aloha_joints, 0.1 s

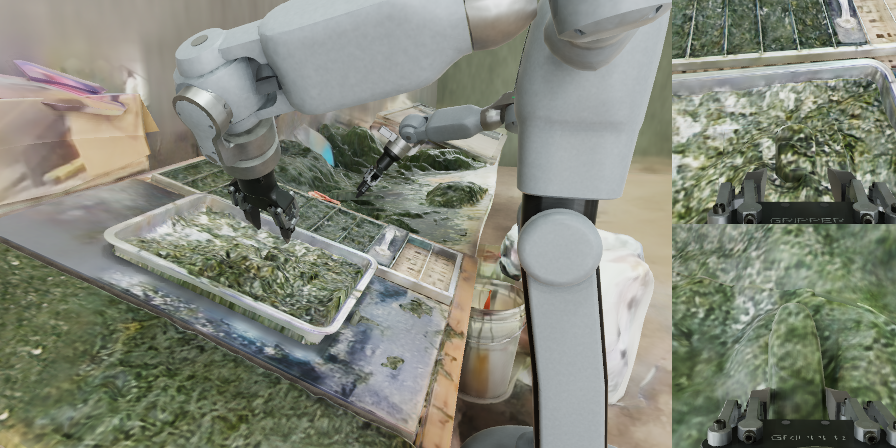R joints -41 32 9 57 26 -28 -46, 583 -557 65, 60 23 -76, 36 -93 0, 45. L joints 126 3 -74 -81 -38 -26 71, 432 400 217, 17 -65 -74, -95 9 -29, 52. Camera 103 1061 437, 31 -91 -27, -95 -33 0
[2.201, 0.060, -1.286, -1.414, -0.664, -0.454, 1.232, 0.51, -0.717, 0.566, 0.150, 1.003, 0.454, -0.494, -0.808, 0.44]

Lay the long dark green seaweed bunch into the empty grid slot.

[2.201, 0.060, -1.286, -1.414, -0.664, -0.454, 1.232, 0.52, -0.799, 0.453, 0.188, 1.172, 0.502, -0.477, -0.850, 0.00]
